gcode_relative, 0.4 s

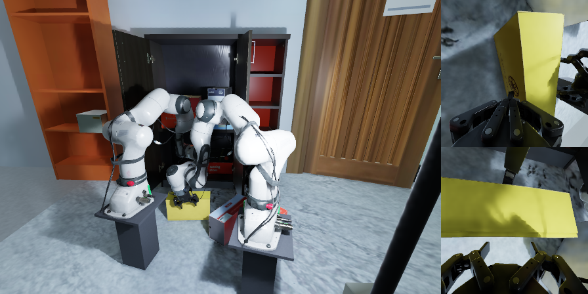R 289 161 122, 40 -6 -91, 28 -94 18, 90. L 425 215 138, -50 7 -86, -87 -11 49, 1. Camera -730 -333 921, 91 26 -33, 27 -96 1

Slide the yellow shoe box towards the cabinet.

T1 G91 G1 X10.7 Y2.5 Z0.6 A0.1 B-0.7 C0.0 S89.6
T2 G91 G1 X-9.9 Y-3.4 Z0.0 A-0.4 B0.3 C-0.2 S0.1
